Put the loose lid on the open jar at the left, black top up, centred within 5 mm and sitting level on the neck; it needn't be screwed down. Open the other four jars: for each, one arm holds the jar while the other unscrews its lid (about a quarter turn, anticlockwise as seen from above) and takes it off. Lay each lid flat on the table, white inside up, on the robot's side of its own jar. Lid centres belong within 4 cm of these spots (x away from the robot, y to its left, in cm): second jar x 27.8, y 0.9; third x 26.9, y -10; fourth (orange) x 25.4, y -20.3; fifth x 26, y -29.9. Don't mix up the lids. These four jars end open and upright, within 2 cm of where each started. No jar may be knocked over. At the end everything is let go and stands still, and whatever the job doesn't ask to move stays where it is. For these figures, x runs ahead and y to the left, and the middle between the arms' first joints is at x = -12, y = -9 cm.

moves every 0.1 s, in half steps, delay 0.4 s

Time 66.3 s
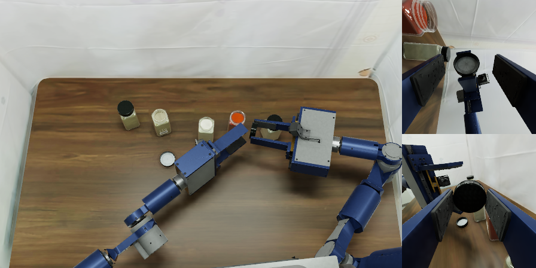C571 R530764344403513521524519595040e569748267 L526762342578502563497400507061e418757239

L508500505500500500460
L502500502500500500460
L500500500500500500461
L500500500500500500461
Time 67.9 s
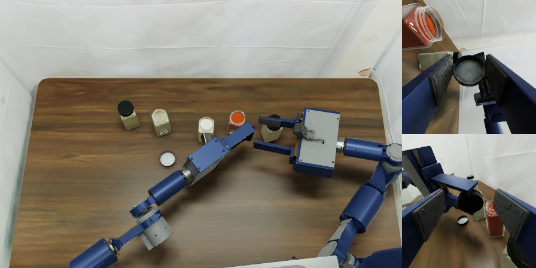C571 R533763343403513521524520595061e569748267 L528768345577516561521402499040e418756245

R506504501478514478500 L503526492511504533490
R508502503478516476500 L505524492511504533490
R508502503478516476500 L505524494512502535490e539502488
R506504501478514478500 L505522494512502535490e553502475
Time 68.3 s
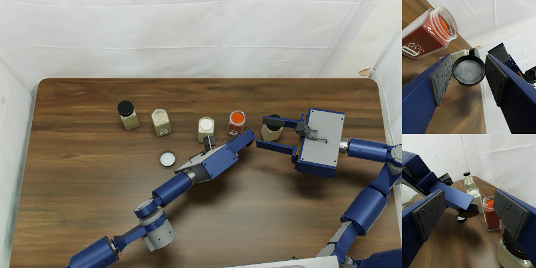C571 R535763344406522526531525592061e568748266 L528774344572531562547412489040e418755248

R506504501478514478500 L505526490509502533490
R508502503478516478500 L505524490511504533490
R508502503478516476500 L505524492513504533490e553498473
R506502503478514476500 L505524494513502533490e564496460
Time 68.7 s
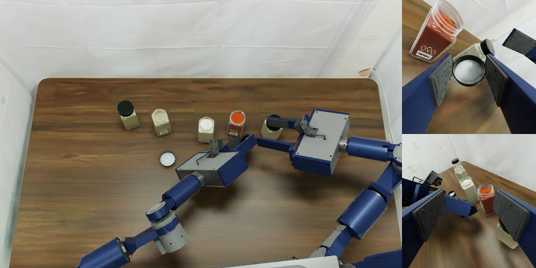C571 R537764344415543530546533582061e563745264 L529779343564543564567429480040e424755248

R506502505478514478500 L505526488509502533490
R508502505478516478500 L505524490510504535490
R508504503478516476500 L505524494513502533490e557488470
R506502503478514476500 L505522494513502533490e565486458
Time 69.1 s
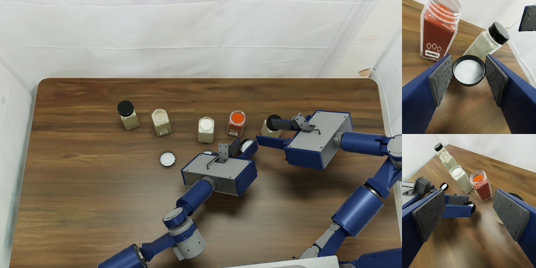C571 R538765344428562530561537570061e558743265 L530784342553552567583451473040e434755245

R506502503478514478500 L503522492511502533490
R506502503478516478500 L503524494511504531490
R508502505478516476500 L502522498511504529490e542484480
R508504505478514478500 L500518500507500515490e542484468
